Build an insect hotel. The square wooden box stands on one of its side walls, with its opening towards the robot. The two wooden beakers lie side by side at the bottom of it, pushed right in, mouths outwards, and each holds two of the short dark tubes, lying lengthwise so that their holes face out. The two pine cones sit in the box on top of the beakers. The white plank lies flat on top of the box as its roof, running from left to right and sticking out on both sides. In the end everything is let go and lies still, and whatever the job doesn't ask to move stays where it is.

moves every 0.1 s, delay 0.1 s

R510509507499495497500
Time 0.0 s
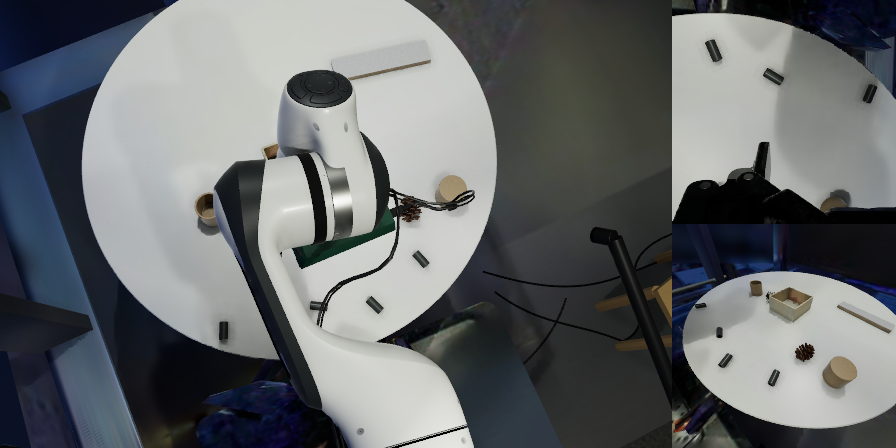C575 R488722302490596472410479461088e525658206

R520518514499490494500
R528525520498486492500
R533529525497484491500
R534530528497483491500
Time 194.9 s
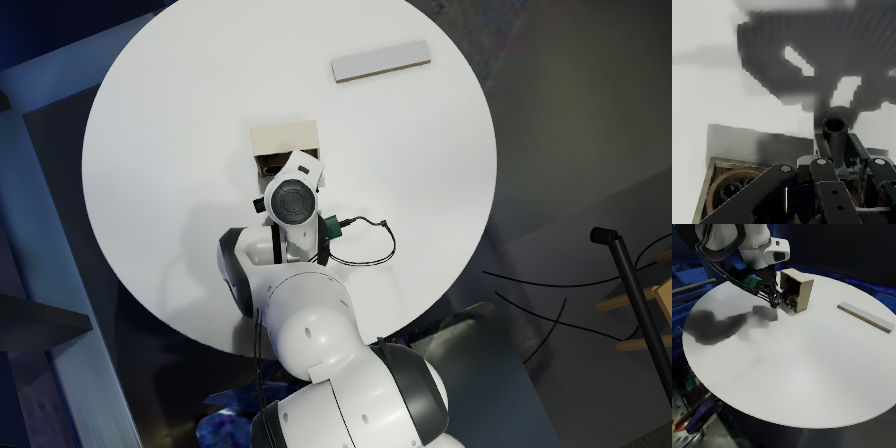C575 R473797348487593534406499466017e504667241

R497503516
R497504515
R498506514
R499508512
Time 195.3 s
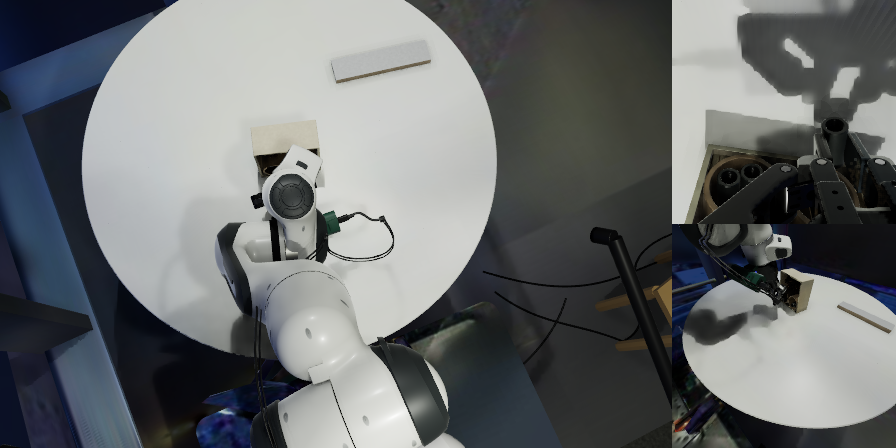C575 R472796349487593534406499466017e504667241

R500509511
R500509510
R500509510
R500508510
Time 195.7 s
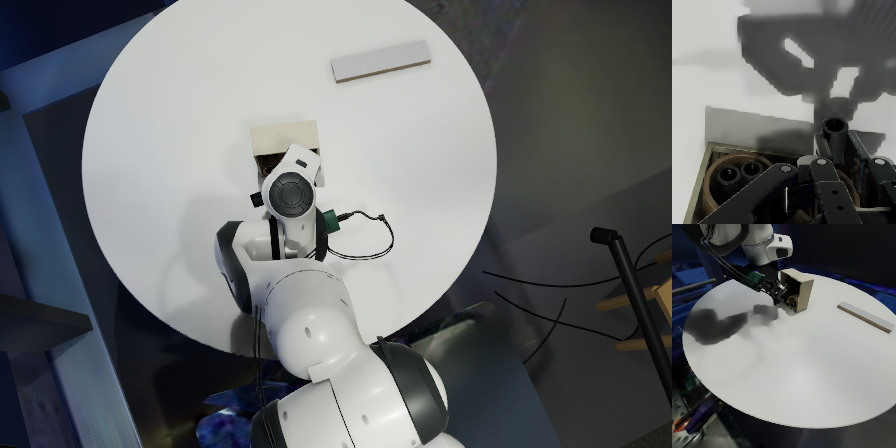C575 R472796350487593533406499466017e504668242

R500506508
R500504505
R500501502
R500498500
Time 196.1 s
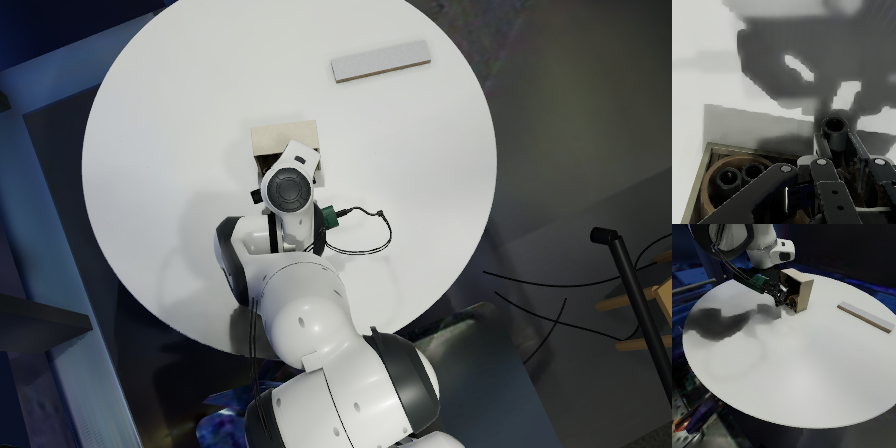C575 R472798353488594533406500466017e502669244

R500497498
R500497498
R500497498
R500497498
R500497498
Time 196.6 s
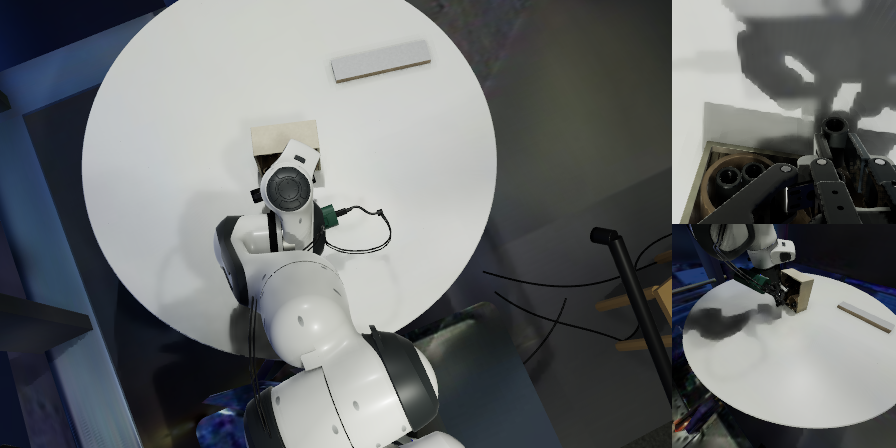C575 R472798353488594533406500466017e502670245

R500497498
R501497497
R501497497
R501498497
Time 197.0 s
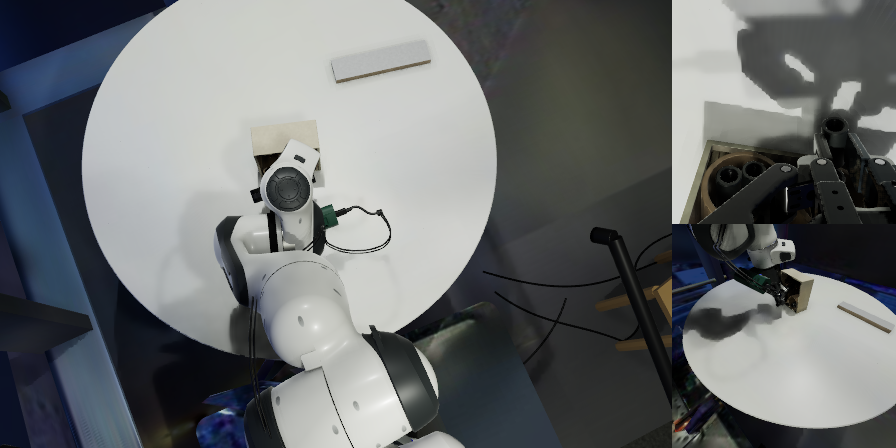C575 R472798353488593534406500466017e502669245

R501499497
R501500496
R500501497
R500501498
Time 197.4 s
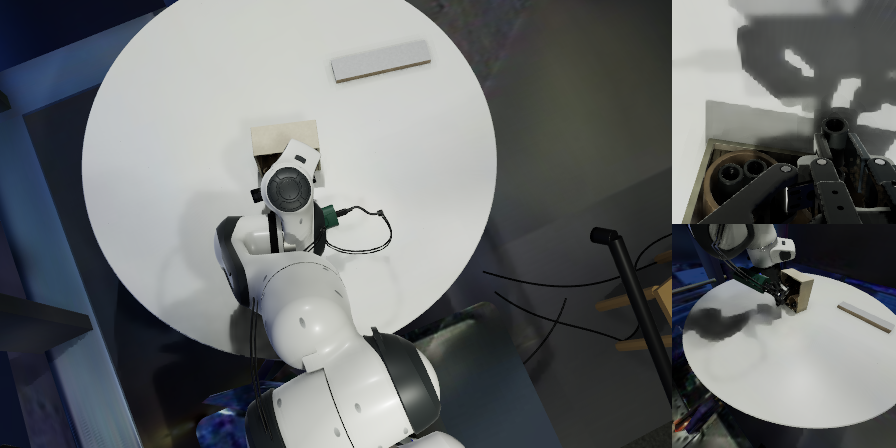C575 R472798353488593534406500466017e502669244

hold
hold
hold
hold
R499500500500499500517
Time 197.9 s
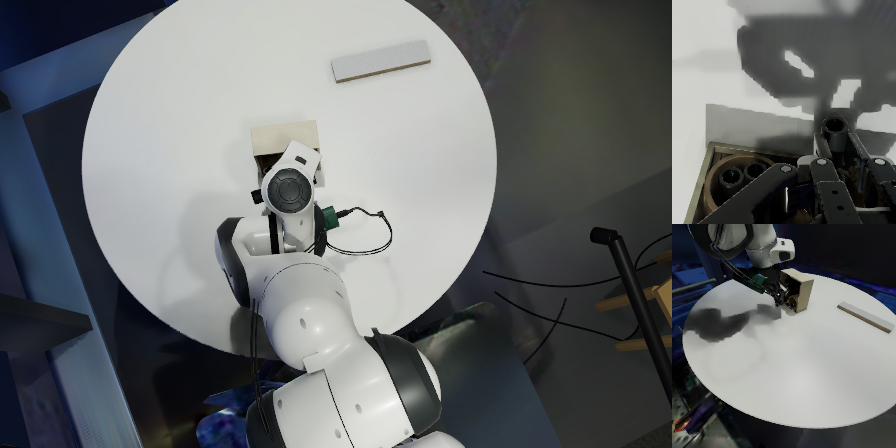C575 R472798352488593534406500466017e503669244

R499500500500500500517
R500500500500500500517
R500500500500500500509
hold
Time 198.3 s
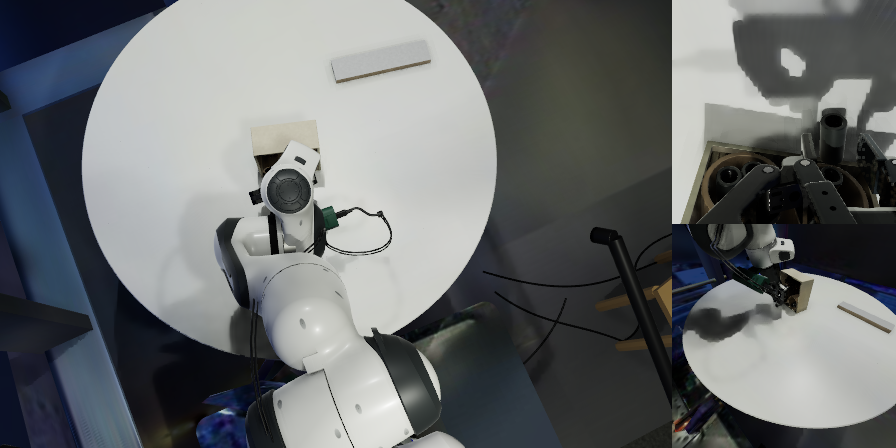C575 R472798352488593534406500466034e503669244

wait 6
R501502497
R502504495500499500500
R503506493
R503506492
R503506492500498500500
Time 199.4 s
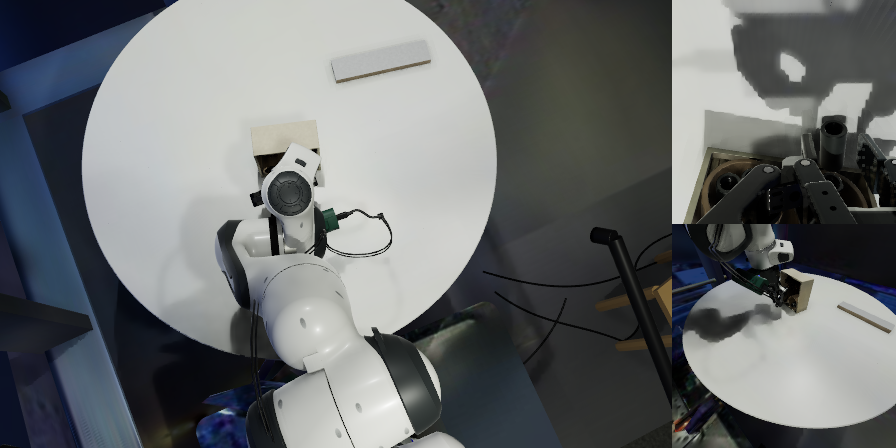C575 R472799351488593534406500466034e503669244

R503505492
R502503494
R502501496
R501500497
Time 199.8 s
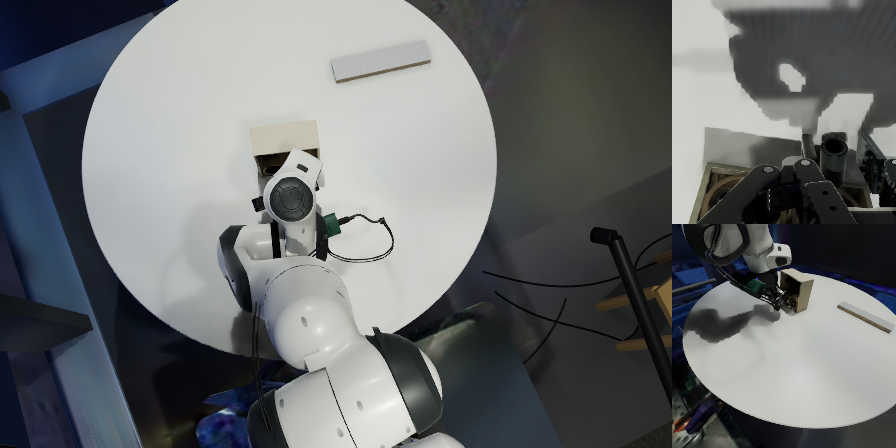C575 R473801349488594533406500466034e503669244

hold
hold
hold
hold
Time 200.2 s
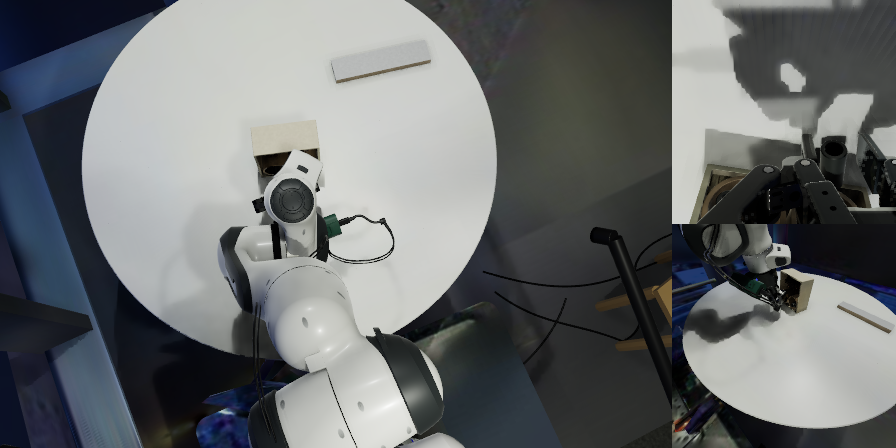C575 R473801349488594533406500465034e503669244

hold
hold
hold
hold
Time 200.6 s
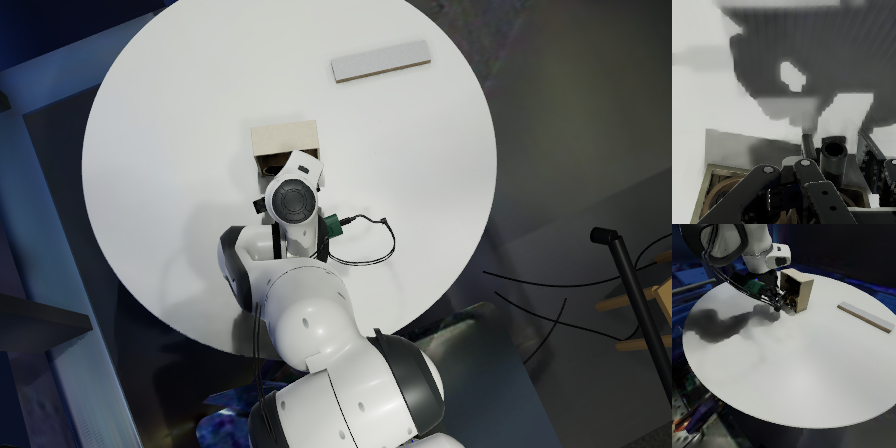C575 R473801349487593533407500464034e503669244

hold
R500500501500499500467
R500500501500499500467
R500500501500500500467
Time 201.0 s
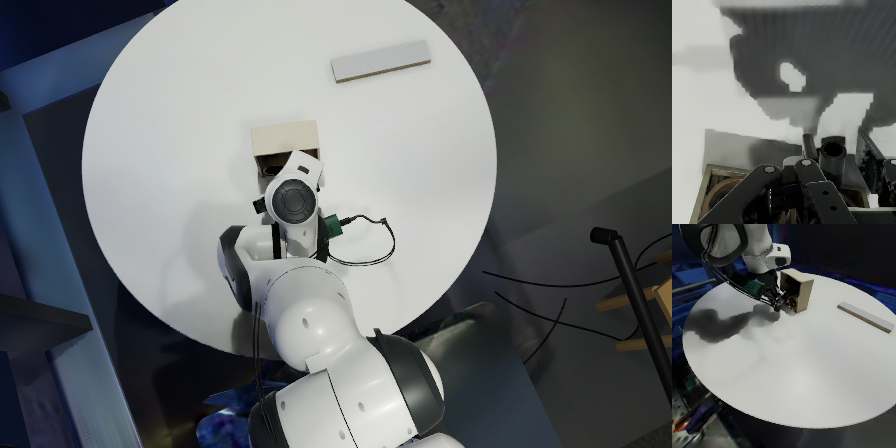C575 R473801348487593533407500464026e503669244

R500500501500500500483
R500500501500500500483
R500500500500500500483
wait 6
R500483496500501500490
R500465492500502500490
R493450490500508500490
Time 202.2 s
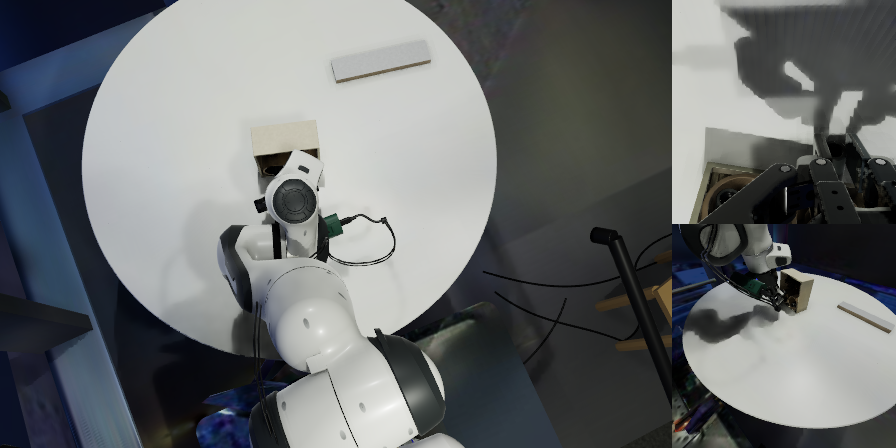C575 R473799349487593534407500464018e504668242

R486441486499514499490
R480439484499518500490
R477442483499520500490
R485461488499515499490
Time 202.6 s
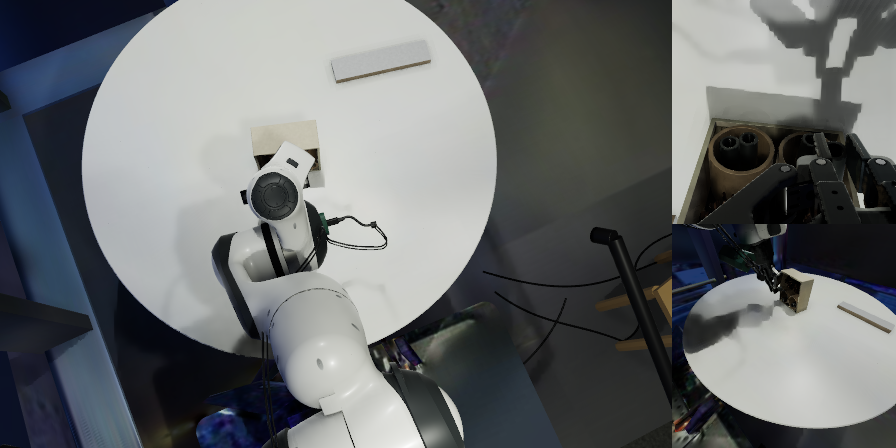C575 R469783347491593536403499476018e508663233

R495478494499510499490
R502493501500505498490
R506500505500503497490
R506503505500503496490
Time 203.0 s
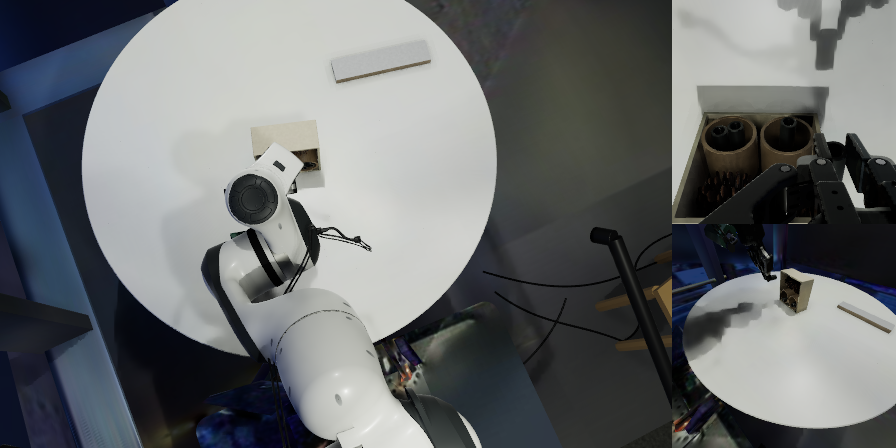C575 R465775344491593535401497484018e512661227

R504503505500502496490
R502502505500502497490
R499501505
R499501505
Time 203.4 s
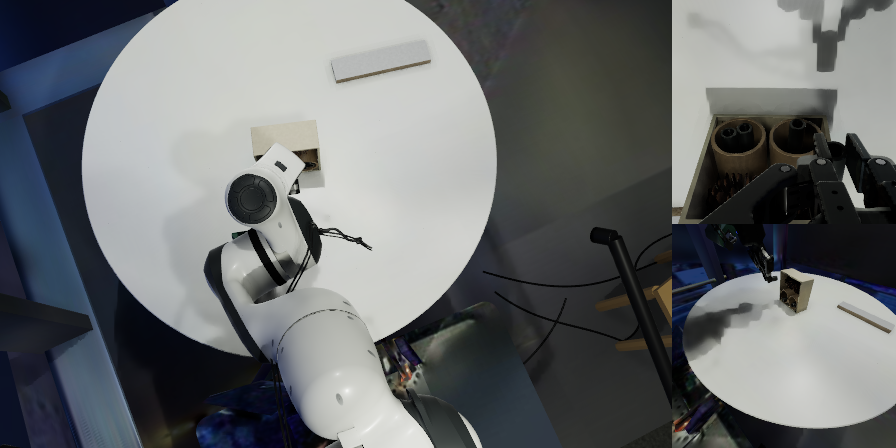C575 R466775344494593535401499486018e512661227

R499501505
R499501504
R500501502
hold
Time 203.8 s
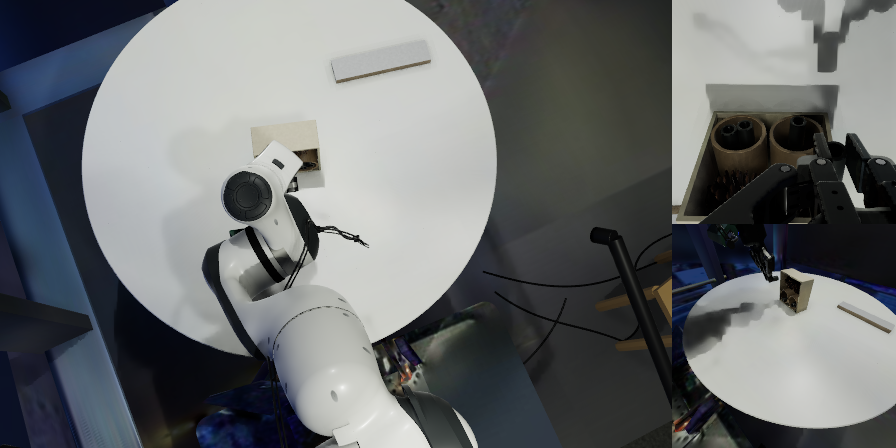C575 R466775345495593535401500486018e510661228

hold
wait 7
R506513499
R511524499
R513530499
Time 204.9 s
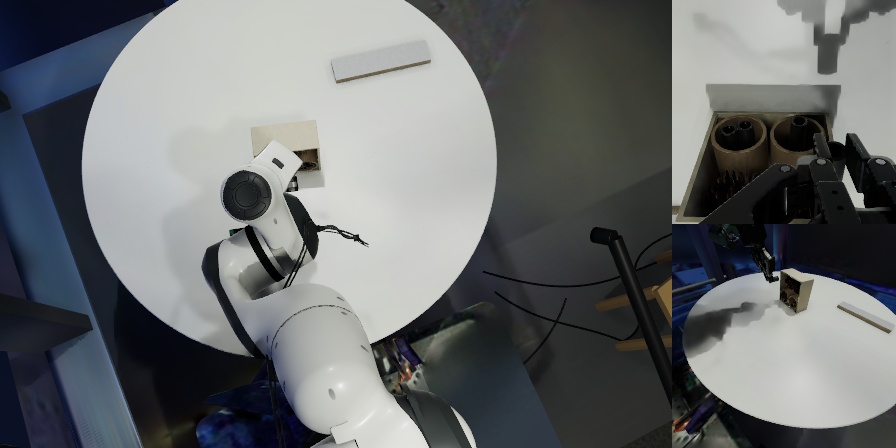C575 R466776345496594535401501486018e510662229

R513534502
R511532504
R508529505501500501490
R506524505
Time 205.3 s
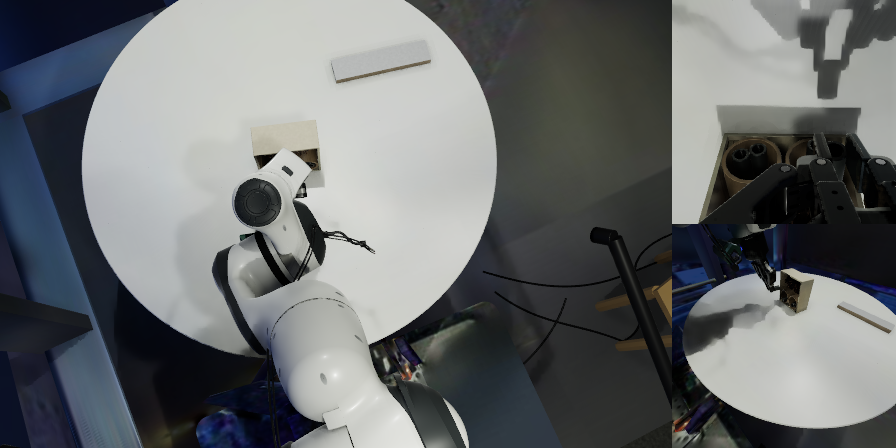C575 R470784345497594535401502488018e508663231

R504520504
R503516505
R502514506
R501512507
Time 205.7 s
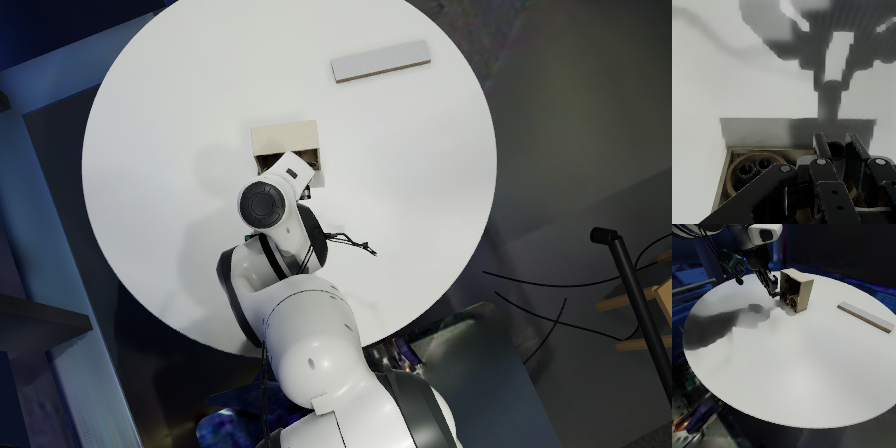C575 R472789346498593535401502488018e505664234

R500512508
R499512509
R499510509
R498508508
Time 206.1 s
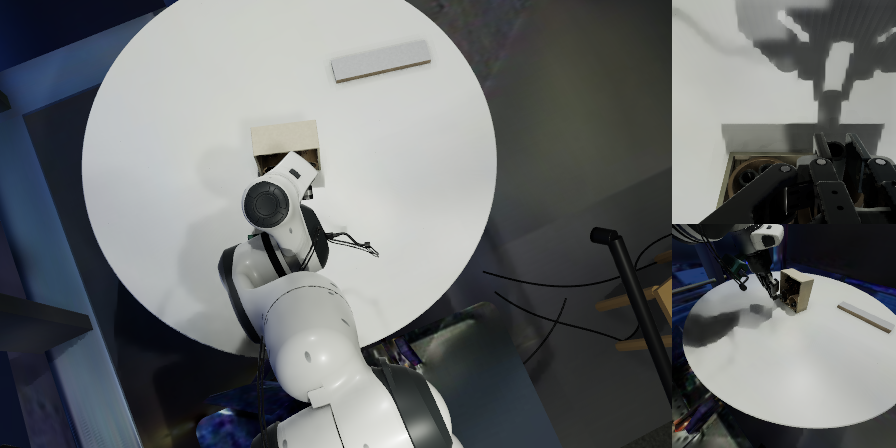C575 R473791346497594535401502488018e504665236

R498506507
R498504506
R498504506
R498504505
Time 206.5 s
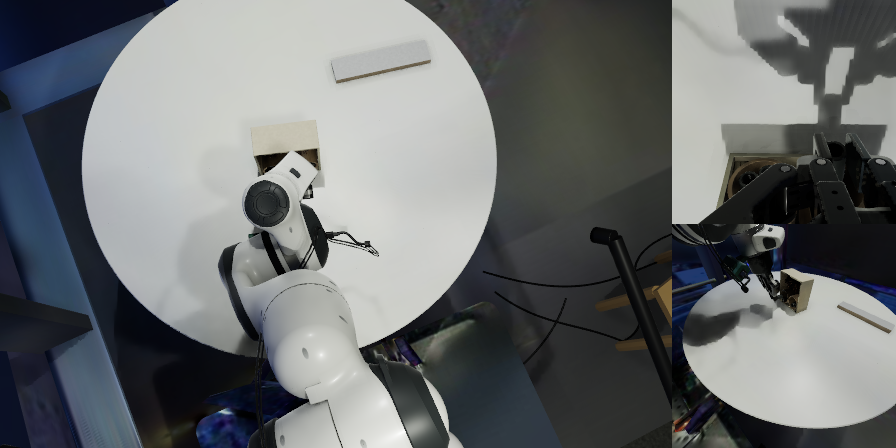C575 R473792347497594535401502488018e504665236

R498504505
R499503504
R499502502
hold
